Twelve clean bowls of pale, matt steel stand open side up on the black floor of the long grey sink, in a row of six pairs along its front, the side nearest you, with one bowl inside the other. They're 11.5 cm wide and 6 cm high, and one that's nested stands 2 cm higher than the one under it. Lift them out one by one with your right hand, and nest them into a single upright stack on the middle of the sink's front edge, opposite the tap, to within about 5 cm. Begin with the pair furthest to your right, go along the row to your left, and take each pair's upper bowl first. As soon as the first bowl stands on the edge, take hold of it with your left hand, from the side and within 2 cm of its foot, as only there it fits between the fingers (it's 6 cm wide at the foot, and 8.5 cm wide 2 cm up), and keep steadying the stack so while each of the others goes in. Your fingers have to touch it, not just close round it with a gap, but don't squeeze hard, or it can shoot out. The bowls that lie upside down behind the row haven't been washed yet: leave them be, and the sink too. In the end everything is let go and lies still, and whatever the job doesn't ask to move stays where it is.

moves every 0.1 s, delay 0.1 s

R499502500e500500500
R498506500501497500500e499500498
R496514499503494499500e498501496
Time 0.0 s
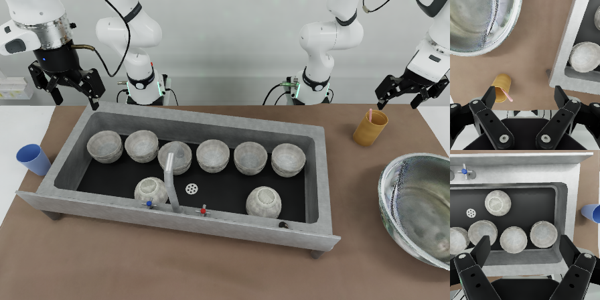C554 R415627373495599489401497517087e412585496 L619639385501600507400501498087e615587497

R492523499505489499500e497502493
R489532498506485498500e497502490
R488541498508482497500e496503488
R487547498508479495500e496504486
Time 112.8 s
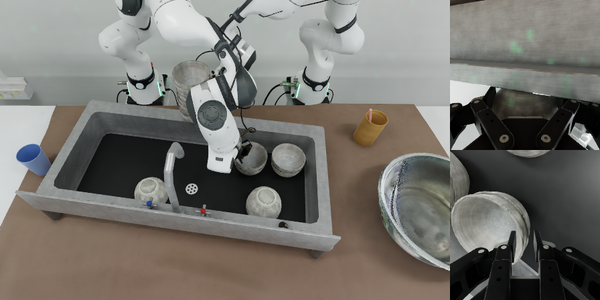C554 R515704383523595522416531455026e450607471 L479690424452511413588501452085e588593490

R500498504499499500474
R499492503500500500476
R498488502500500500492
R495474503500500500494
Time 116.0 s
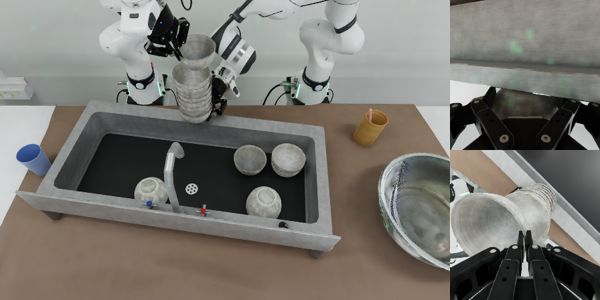C554 R472624419525594524420535452006e405584505 L479690424452511413588501452085e588593490

R484505503497504504494
R484505504497504504494
R484503503497504504494
R485500503498504503494
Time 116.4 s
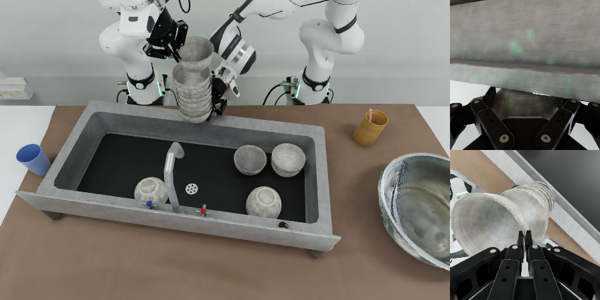C554 R471626420525594524419534452006e404584506 L479690424452511413588501452085e588593490

R487498501498504503494
R488497500498504503494
R488497499497504504494
R489497498497504504494
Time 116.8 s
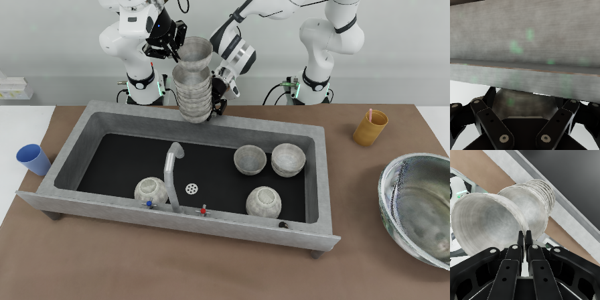C554 R470627421525594524419534452006e402584507 L479690424452511413588501452085e588593490

R490497499498503503494
R494497500499502502494
R496499500
R498501500
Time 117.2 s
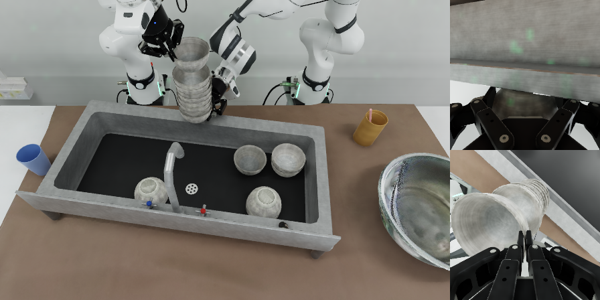C554 R467626420523595522417531453006e401584508 L479690424452511413588501452085e588593490

hold
hold
hold
hold
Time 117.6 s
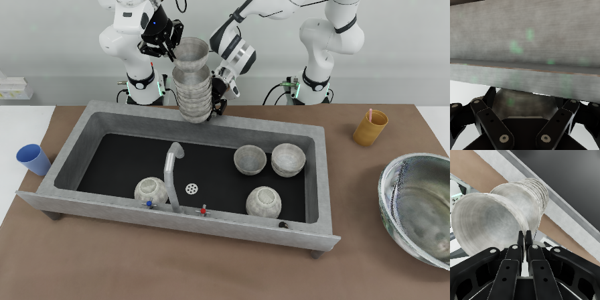C554 R467626421523595522417531454006e401584509 L479690424452511413588501452085e588593490

hold
R501512500500500499494
R501525500
R501536501
R501541502500500498494
R499533504
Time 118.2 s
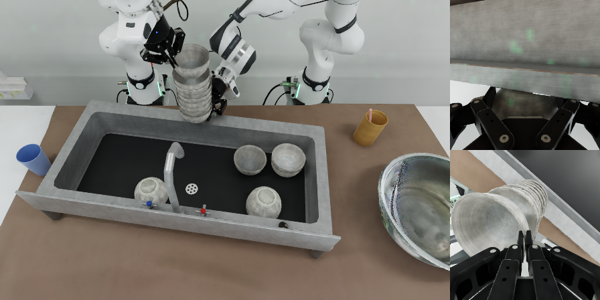C554 R468633420523595522416531455006e401584509 L479690424452511413588501452085e588593490

R498522504499498497494
R498510504499498497494
R498502503499498498494
R498499502499498498494
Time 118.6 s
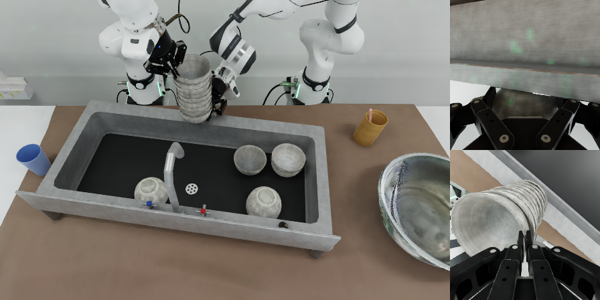C554 R468641420523595523416531456006e400584510 L479690424452511413588501452085e588593490

R499498501499498498494
R499498500499498498520
R499497500499498498520
R498491497499498498520
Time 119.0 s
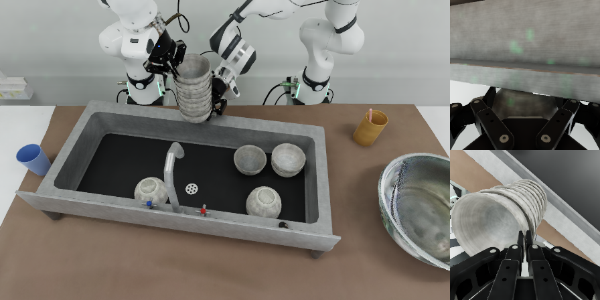C554 R468640421524595523416532455011e399584510 L479690424452511413588501452085e588593490

R497485494499499499508
R502480483
R507475473
R516482465
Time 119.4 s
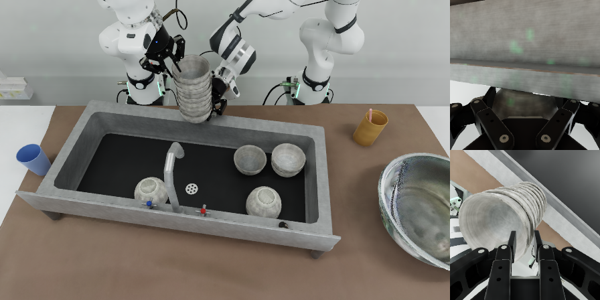C554 R467637419525595520417532454025e399584510 L479690424452511413588501452085e588593490

R527491457
R531500460504498501500
R537511461504498502500
R540518463504498502500
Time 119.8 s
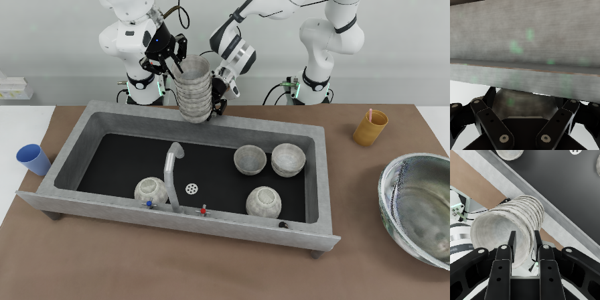C554 R471633411526595519417532454025e406584505 L479690424452511413588501452085e588593490

R543521465503499501500
R536517472
R536520474
R537523476
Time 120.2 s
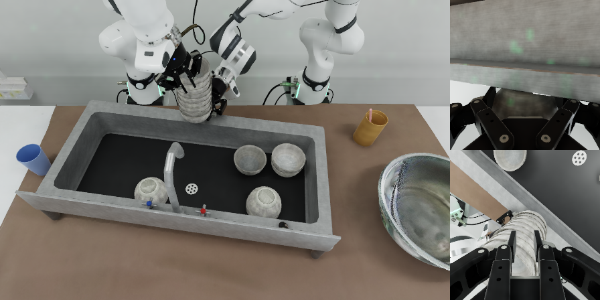C554 R479639404524595520416531454025e416585497 L479690424452511413588501452085e588593490

R540528476
R535525479
R535529479
R536532480
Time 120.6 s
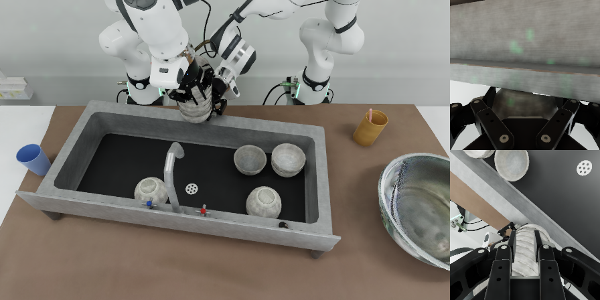C554 R487646399524595520416531455025e422587492 L479690424452511413588501452085e588593490

R538536479
R534531482
R533534482501498500500
R533536482
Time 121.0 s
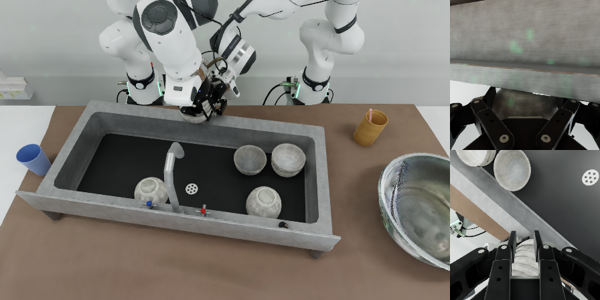C554 R493656395524595521416531455025e427589489 L479690424452511413588501452085e588593490

R534540481
R530534483
R529537482
R529539481
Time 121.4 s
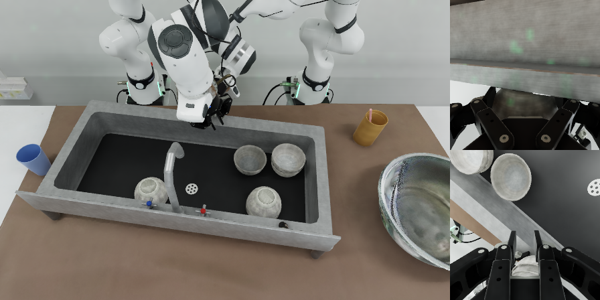C554 R499666392523595521416530454025e433592485 L479690424452511413588501452085e588593490

R530543480
R527537482
R526539482
R525541481
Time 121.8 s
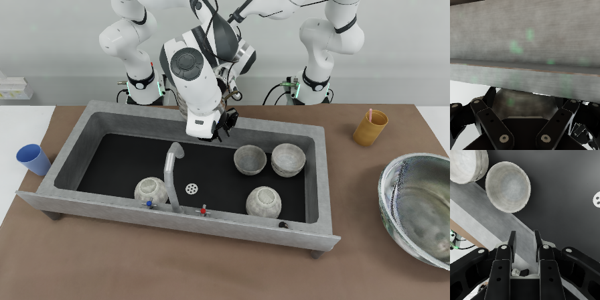C554 R503676389523595521416530454025e438595481 L479690424452511413588501452085e588593490

R525544480
R522538482501499500500
R520537484
R520533486
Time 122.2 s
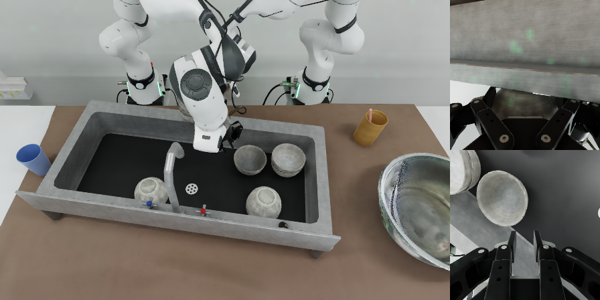C554 R507687386522595521416529454025e442599477 L479690424452511413588501452085e588593490

R519531488
R518528490
R517524491
R516521492
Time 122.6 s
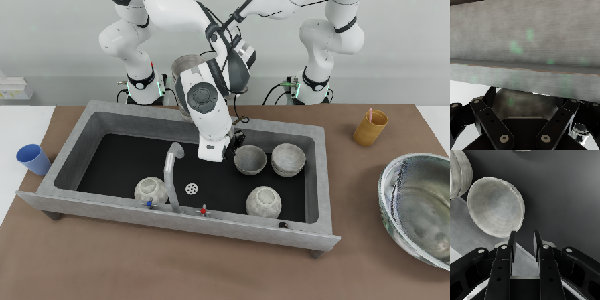C554 R509694384521595521416529454025e445602475 L479690424452511413588501452085e588593490

R515518493
R515517494
R515517495
R515518495
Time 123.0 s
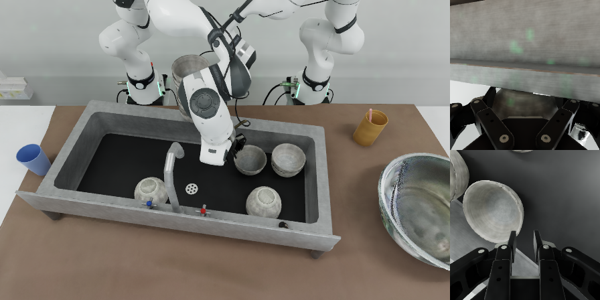C554 R510697384521596521416529454025e447603474 L479690424452511413588501452085e588593490

R514517496
R513515496
R512512496
R511510496
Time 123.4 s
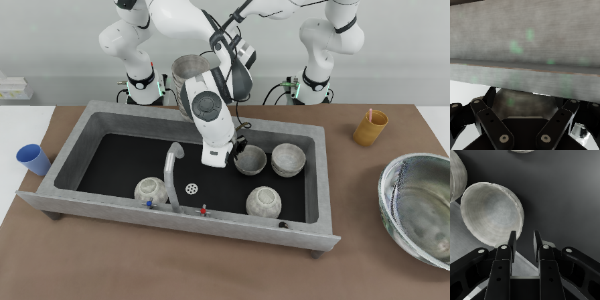C554 R510700384521596521416529454025e448604474 L479690424452511413588501452085e588593490

R511509496
R509508495
R507506495
R504503495
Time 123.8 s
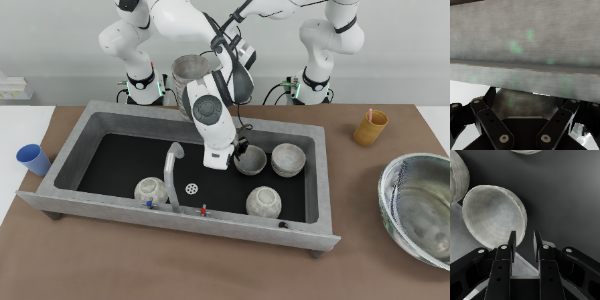C554 R513701384523595522417531454025e449605473 L479690424452511413588501452085e588593490

R501500497
R499498499
R498497501
R498497503
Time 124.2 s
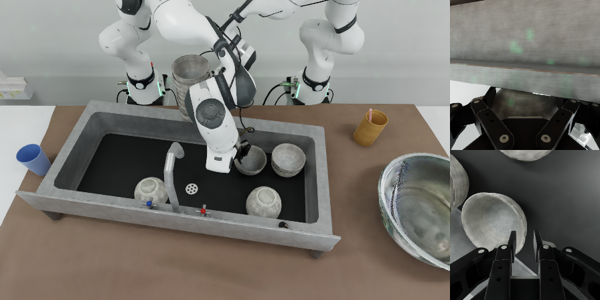C554 R514703382523595521417530453025e450607471 L479690424452511413588501452085e588593490

R498498504
R499498504
R499499503
R499498503
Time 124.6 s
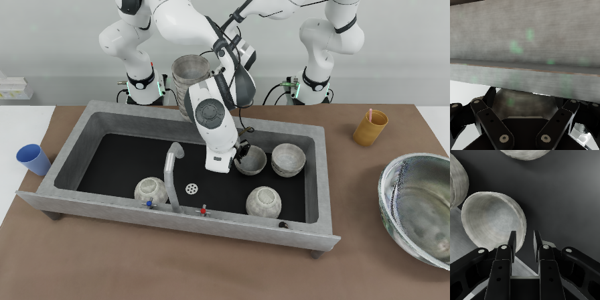C554 R513702382523595522417530454025e450607471 L479690424452511413588501452085e588593490

R499498502
R499498502
R502509504
R505520507
R506524508
R506527506
R505522503
